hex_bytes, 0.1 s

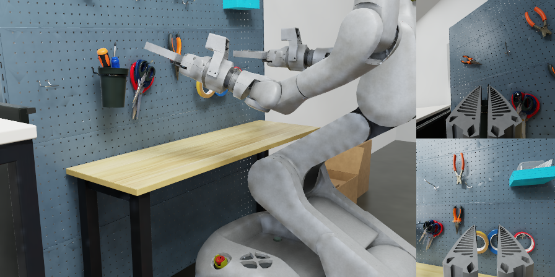R 118 38 1582, -86 -6 51, 51 0 86, 62. L -155 12 1236, -88 -33 35, 29 20 93, 18. Camera 339, 0 21 98, 100 1 0

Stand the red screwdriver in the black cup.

done
